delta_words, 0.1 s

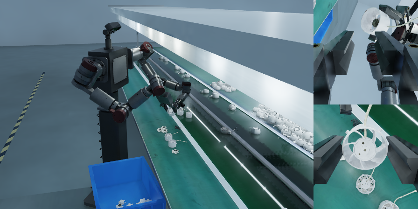R 97 674 1731, 31 76 57, 88 0 -48, 50. L 117 701 1833, -34 1 -94, 29 -95 -11, 25. Camera 871, 0 34 94, 100 0 0

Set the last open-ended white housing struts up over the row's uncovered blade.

R right 10 down 21 near 20 tipnear 3 cw 4 tipleft 3 close 6 L right 0 open 1
